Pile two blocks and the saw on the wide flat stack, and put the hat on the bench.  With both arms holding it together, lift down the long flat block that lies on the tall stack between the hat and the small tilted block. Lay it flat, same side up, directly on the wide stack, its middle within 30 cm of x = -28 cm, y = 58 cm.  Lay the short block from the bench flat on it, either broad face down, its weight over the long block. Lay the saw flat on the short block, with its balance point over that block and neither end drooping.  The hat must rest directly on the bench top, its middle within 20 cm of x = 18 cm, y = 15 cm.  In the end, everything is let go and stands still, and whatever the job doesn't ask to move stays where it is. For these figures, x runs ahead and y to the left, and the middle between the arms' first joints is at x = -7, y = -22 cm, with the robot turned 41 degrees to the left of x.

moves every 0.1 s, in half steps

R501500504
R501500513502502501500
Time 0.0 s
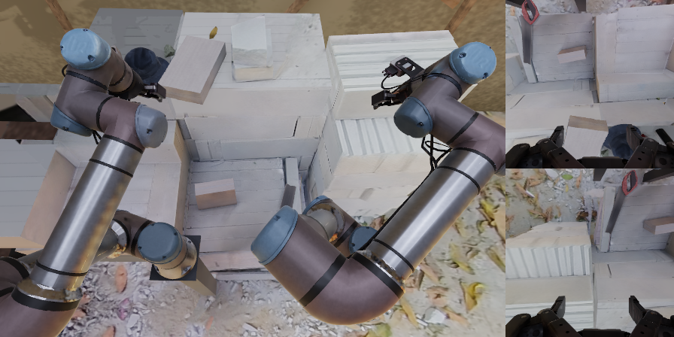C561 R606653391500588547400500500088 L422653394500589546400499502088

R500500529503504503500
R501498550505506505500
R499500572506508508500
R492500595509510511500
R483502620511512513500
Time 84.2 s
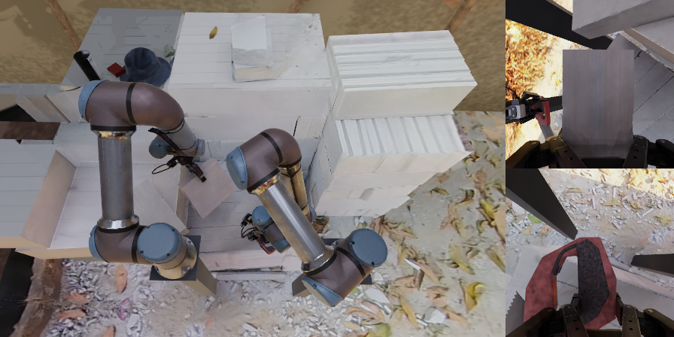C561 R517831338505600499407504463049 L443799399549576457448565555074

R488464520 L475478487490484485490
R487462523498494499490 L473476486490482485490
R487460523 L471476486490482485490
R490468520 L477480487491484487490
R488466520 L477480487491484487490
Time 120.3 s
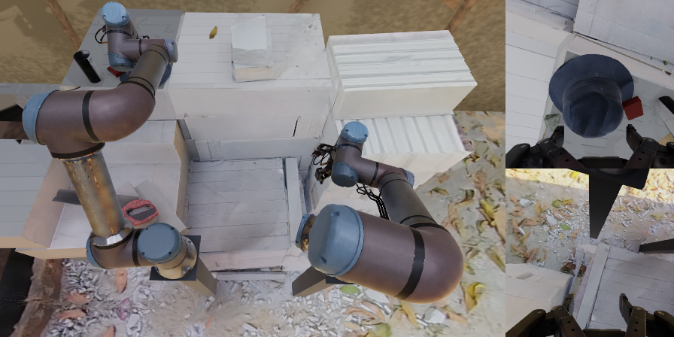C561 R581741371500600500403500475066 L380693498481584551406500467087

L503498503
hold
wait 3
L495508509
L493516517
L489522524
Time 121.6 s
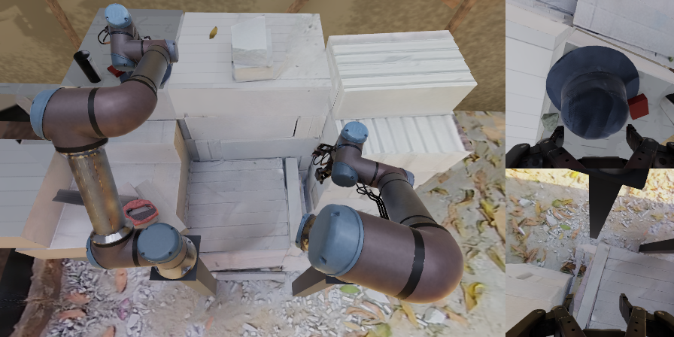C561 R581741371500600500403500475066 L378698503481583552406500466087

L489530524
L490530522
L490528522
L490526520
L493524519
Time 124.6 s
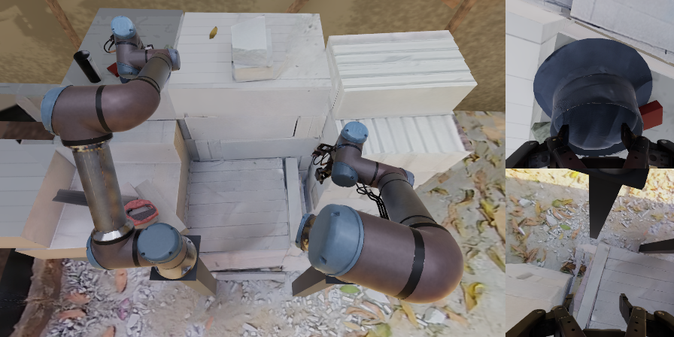C561 R581741371500600500403500475066 L376711509481583552406500466068

L499504498498500499460
L500504500498500499460
L500502500498500499460
L500502500500500500460
L500498500500500500460
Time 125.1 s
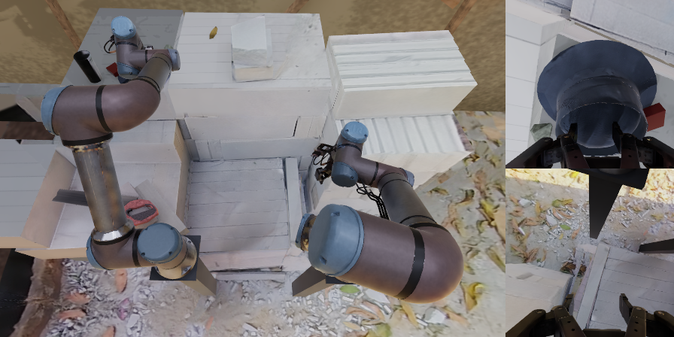C561 R581741371500600500403500475066 L376711508481584552406500466053

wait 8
L504488499
L509480498
L518474495
L525470492
L531468492
L534468491
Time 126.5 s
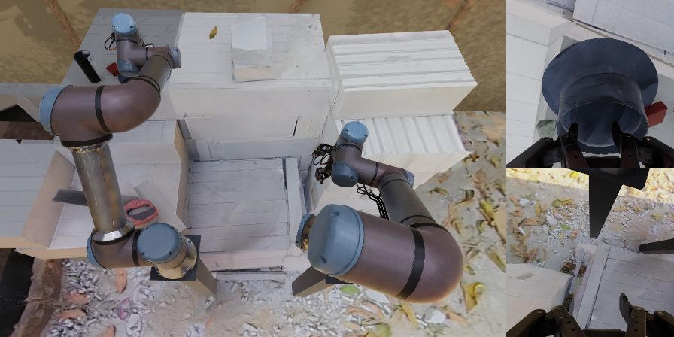C561 R581741371500600500403500475066 L378707508481583552406500466052

L534466491
L534464491
L532464490
L525462490
L521460493
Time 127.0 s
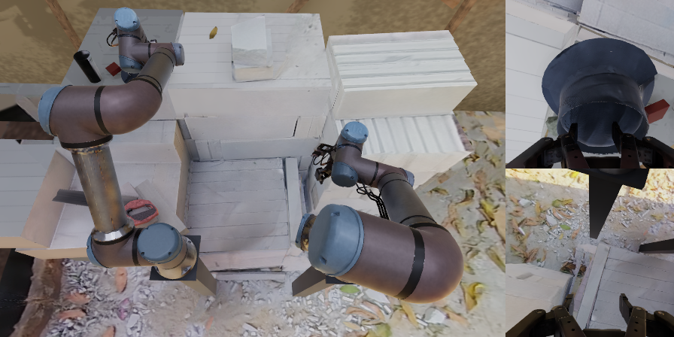C561 R581741371500600500403500475066 L383702506481583552406500466052

L516456494
L512454495
L509454498
L506466500
L504478499
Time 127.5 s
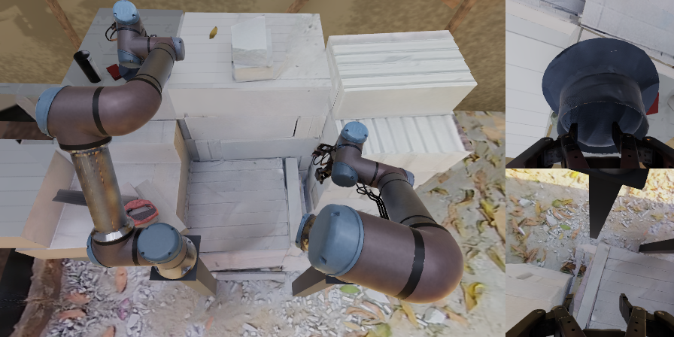C561 R581741371500600500403500475066 L385696506481584552406500466052

L504488501
L502494501
L502496501
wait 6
L507500496
L530494483500502500490
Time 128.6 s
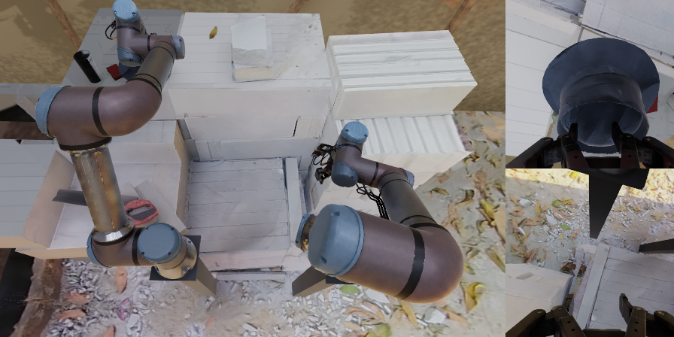C561 R581741371500600500403500475066 L385694506481583552406500466052

L563488461500506500490
L601484435500508500490
L639480404500512500490
L666480372498514499490
L686484338498516499490
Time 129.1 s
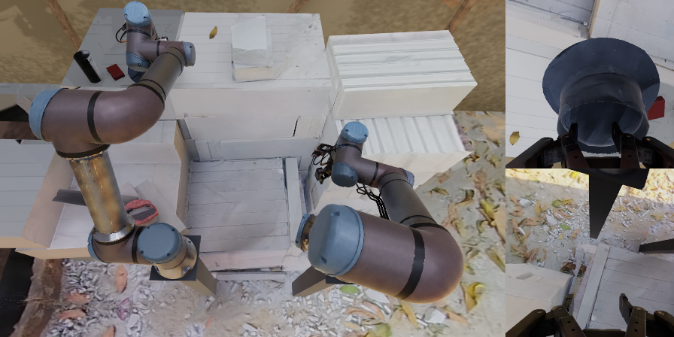C561 R581741371500600500403500475066 L399692497483583552405500470052

L693494307498518499490
L647498344500514500490
L642510324500516500490
L632522308500516500490
L631534281500518500490
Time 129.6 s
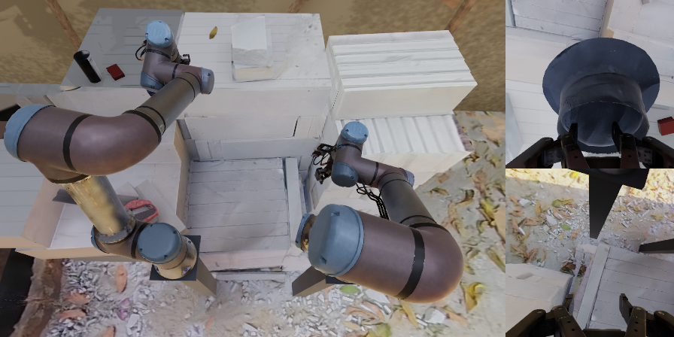C561 R581741371500600500403500475066 L426691469488584553402500479052

L599532322500514500490
L587544315500516500490
L571554312500516500490
L560564305500516500490
L549572308500516500490
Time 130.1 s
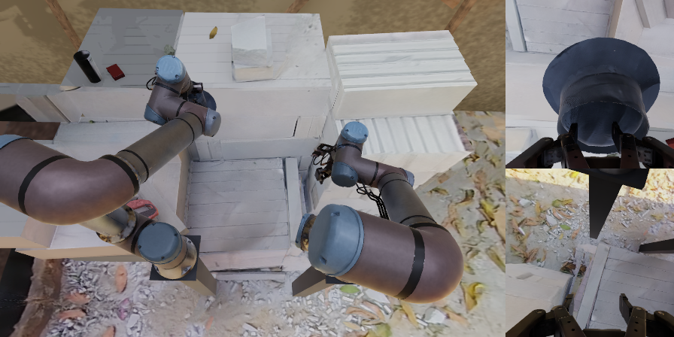C561 R581741371500600500403500475066 L439696443492584554401500486052

L536572327500514500490
L523566357500512500490
L513554394500510500490
L507538431500506500490
L502524461
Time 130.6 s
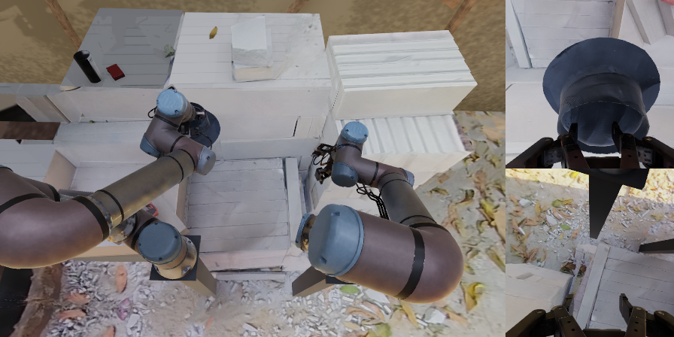C561 R581741371500600500403500475066 L444705420496584555400500493052

L502514480
L501508490
L499504496
L499504498
hold
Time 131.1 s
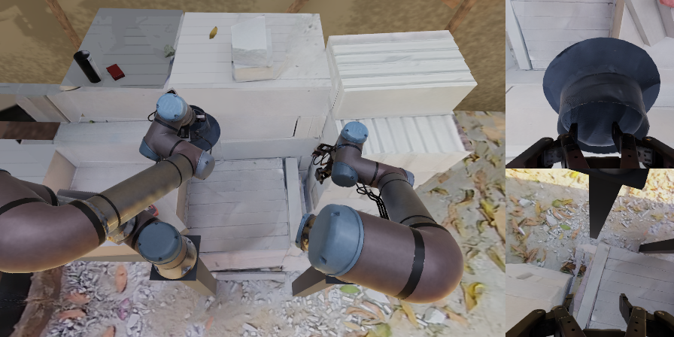C561 R581741371500600500403500475066 L444706418497584555400500494052

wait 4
L503502503
L512508510
L524518519
L541532532
L558548545
L576566556
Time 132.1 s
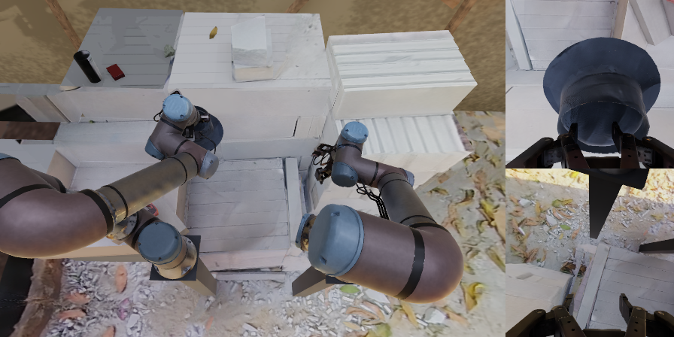C561 R581741371500600500403500475066 L447710420496584555400500494052

L592586565500502500490
L607606569
L619626571
L629648567498504499490
L637672561
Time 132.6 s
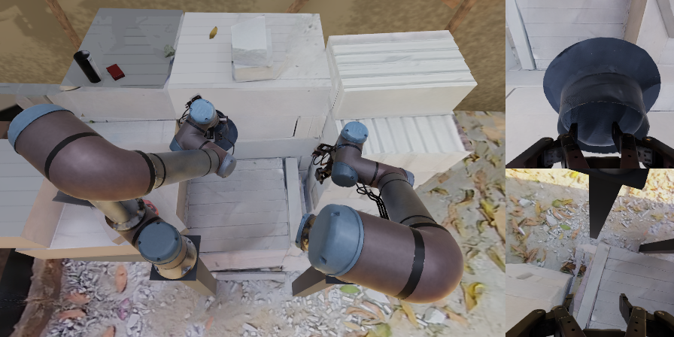C561 R581741371500600500403500475066 L463727431497584554400500495052

L640692549
L639714537
L633730520
L601680509
L592692497500502500490
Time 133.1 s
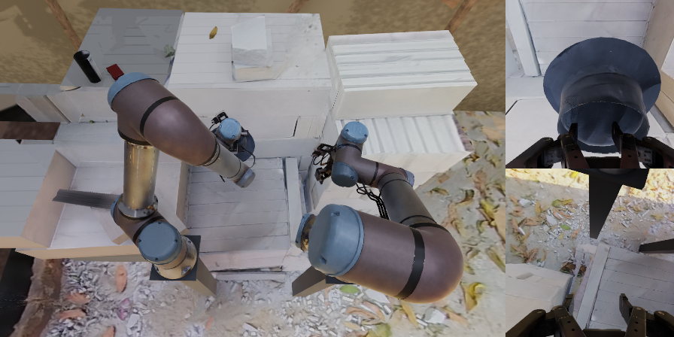C561 R581741371500600500403500475066 L482755437498584554400500496052

L584702482
L580728466500504500490
L570746449
L550694456
L536696444502504501490
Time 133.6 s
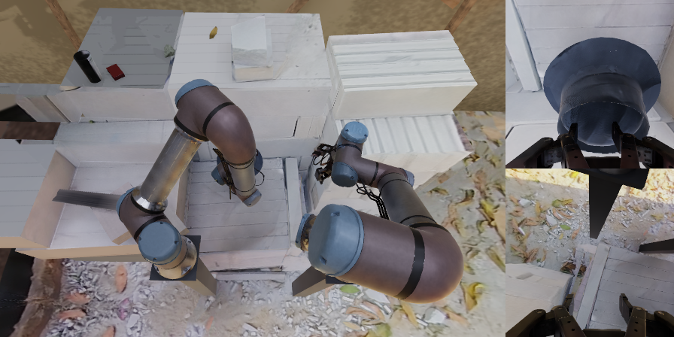C561 R581741371500600500403500475066 L494790432498584554400500497052

L523696434
L510708420
L497712408
L480706401502502499490
L468692400
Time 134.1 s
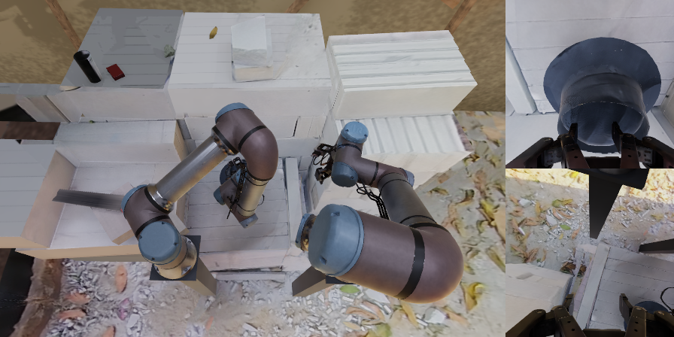C561 R581741371500600500403500475066 L495820420499584554400499499052

L456672403502504499490
L450650409
L448628419
L451604430
L457580445
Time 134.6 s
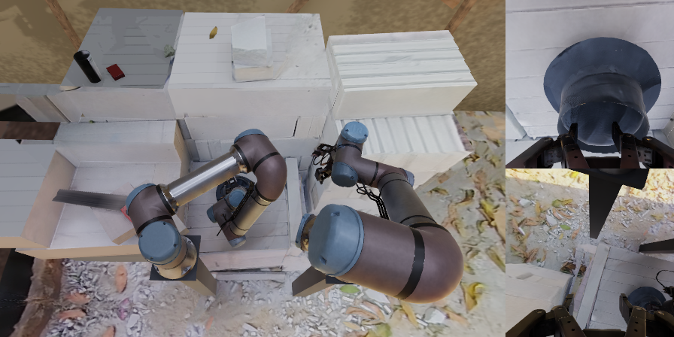C561 R581741371500600500403500475066 L488842407500584555400500500052

L468556460
L480536474
L490520485
L496510493
L499504498
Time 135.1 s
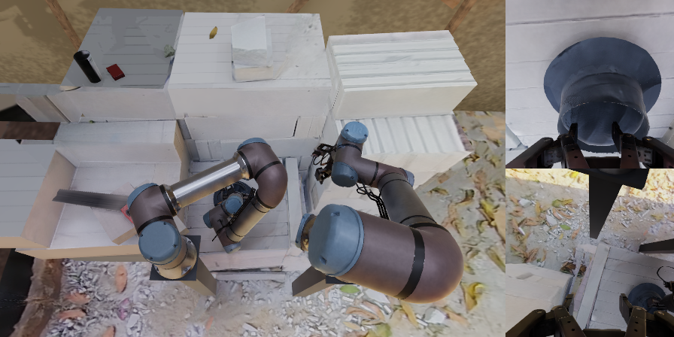C561 R581741371500600500403500475066 L485848403500583555400500500052

hold
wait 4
L500508500
L500516500
L500524500
L500528500
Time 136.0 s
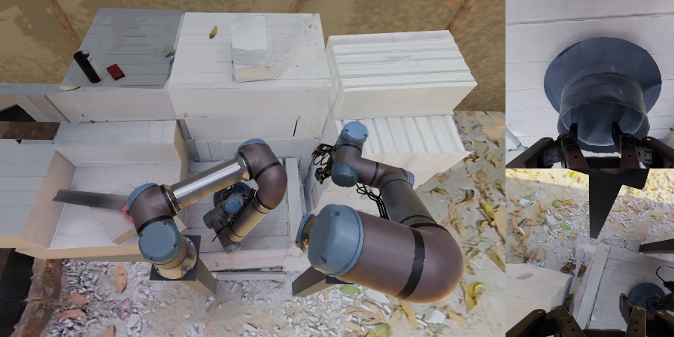C561 R581741371500600500403500475066 L485849403500583555400500500052

L500528500
L498526499
L498524499
L498522499
L498520499
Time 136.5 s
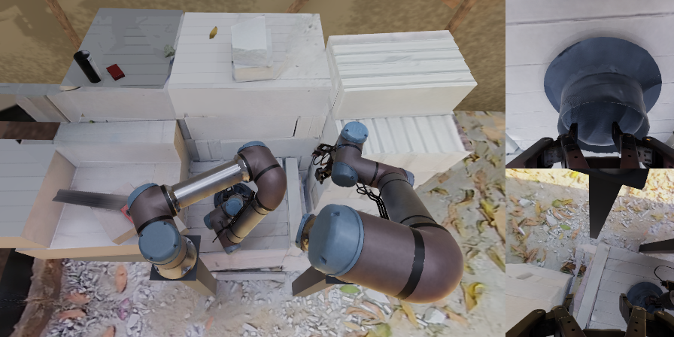C561 R581741371500600500403500475066 L485853403500583555400500500052

L498518499
L498516499
L498514499
L498514499
L498512499
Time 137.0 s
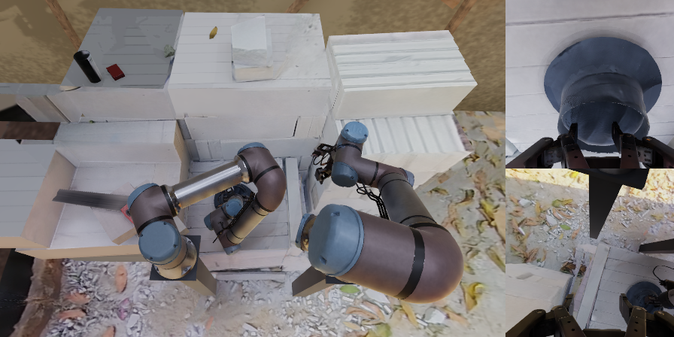C561 R581741371500600500403500475066 L485855403500583555400500500052

L498512499
L498510499
L498508499
L498508499
L498508499
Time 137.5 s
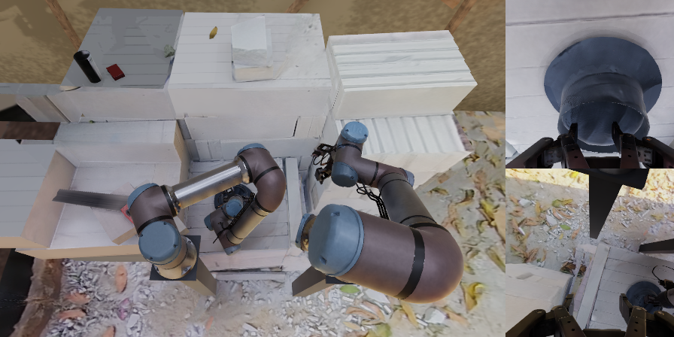C561 R581741371500600500403500475066 L485857403500583555400500500052

L498508499
L498508499
L498510499
L498510499
L498510499
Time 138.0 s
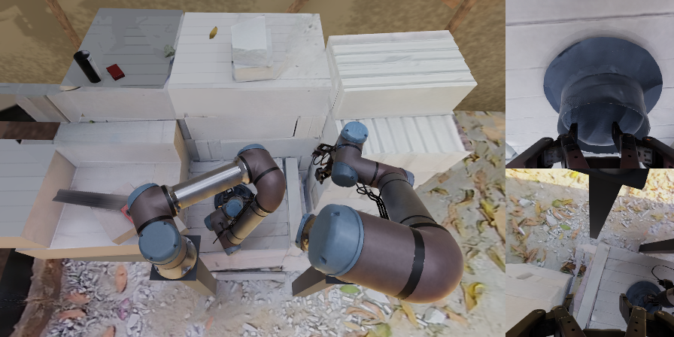C561 R581741371500600500403500475066 L485858403500583555400500500051

L498510499
L499508498500500500460
L499506498499500502540
L499504498499500502540
L499502498500502500540
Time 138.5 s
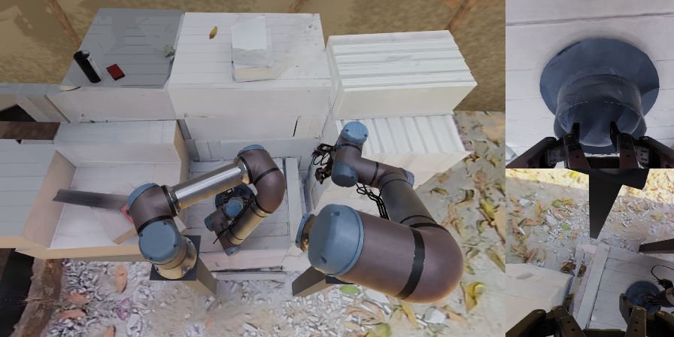C561 R581741371500600500403500475066 L485859403500583555400500500048

L498502499500502500540
L498500499500502500537
L500500500500500500520
L500500500500500500505
hold
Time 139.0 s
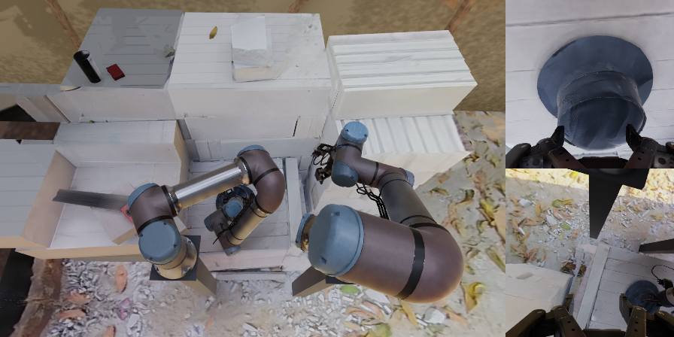C561 R581741371500600500403500475066 L485859403500583555400500501087

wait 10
L501488496
L500478492
L499466487
L500458485
L500456484
L500454484
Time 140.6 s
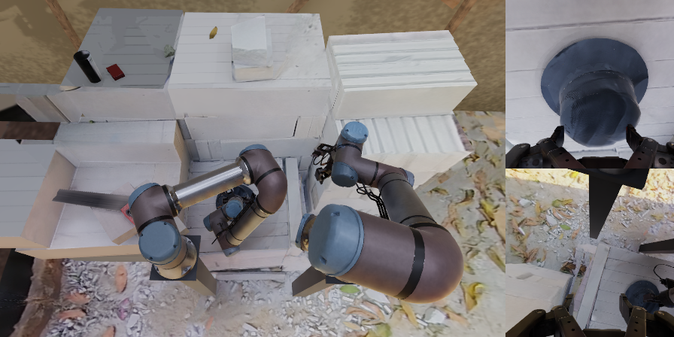C561 R581741371500600500403500475066 L485855401500583555400500501087

L501454482
L499454481
L499452481
L499452481
L499452481
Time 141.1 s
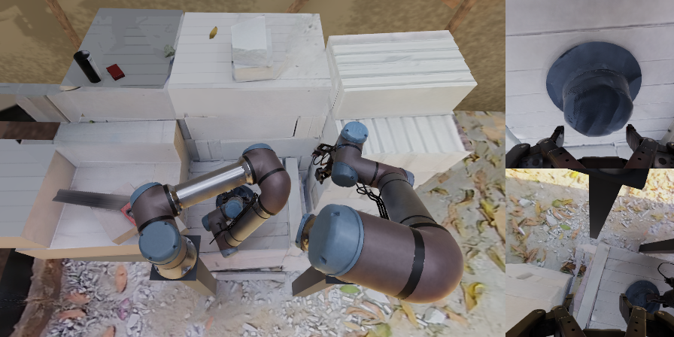C561 R581741371500600500403500475066 L485848398500583555400500501087

L501452482
L500460485
L500460485
L500460485
L500458484
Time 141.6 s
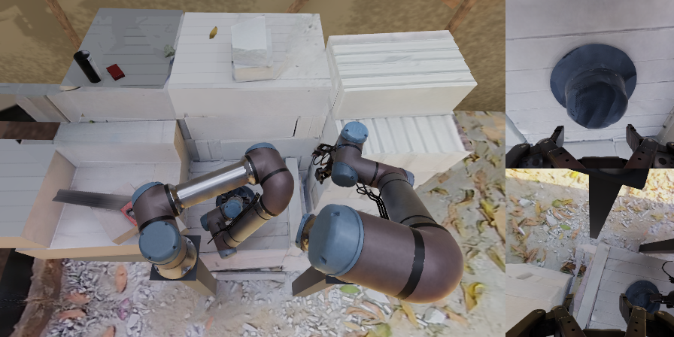C561 R581741371500600500403500475066 L485841396500583555400500501087

L501454482
L501454482
L500464485
L500476492
L499486496
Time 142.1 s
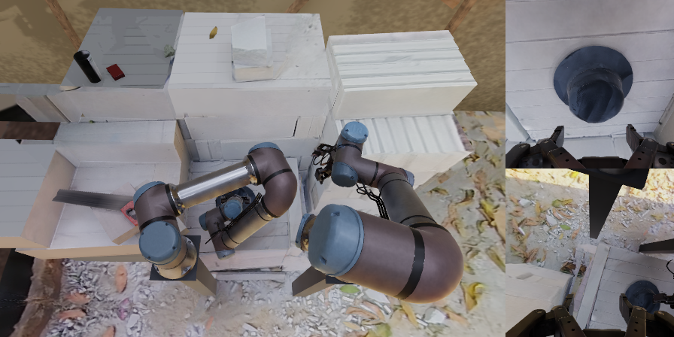C561 R581741371500600500403500475066 L485836393500583555400500501087

L501492498
L501496498
hold
hold
hold
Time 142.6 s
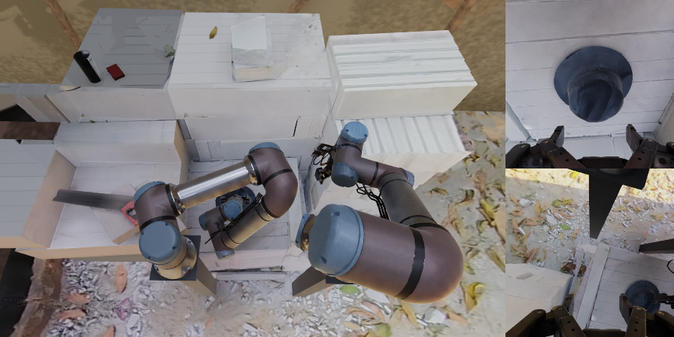C561 R581741371500600500403500475066 L485835393500583555400500501087

hold
hold
hold
hold
hold
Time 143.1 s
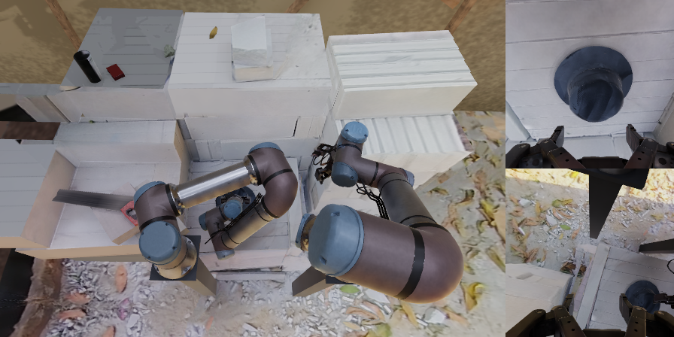C561 R581741371500600500403500475066 L485835393500583555400500501087

hold
hold
hold
hold
hold
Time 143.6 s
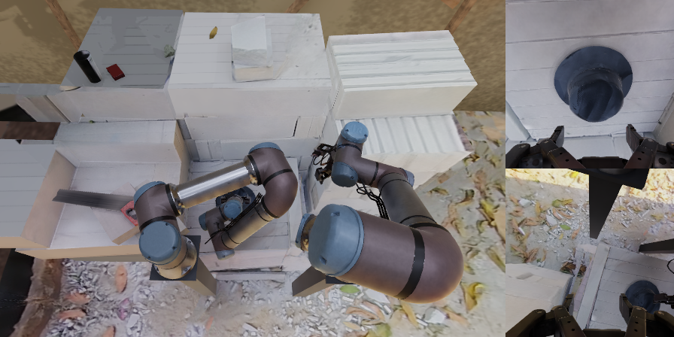C561 R581741371500600500403500475066 L485835393500583555400500501087

done
